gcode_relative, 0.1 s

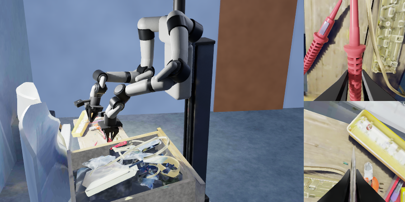R 474 -136 80, 26 5 -97, 22 -98 1, 9. L 446 134 83, 4 -17 -98, -100 -10 -2, 20. Base. Camera 822 1617 831, -35 -87 -34, -93 37 0

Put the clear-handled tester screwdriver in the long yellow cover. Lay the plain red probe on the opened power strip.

T1 G91 G1 X0.0 Y0.0 Z0.0 A0.0 B0.0 C0.0 S0.0
T2 G91 G1 X-1.5 Y0.2 Z-0.4 A0.0 B0.4 C-0.1 S0.0
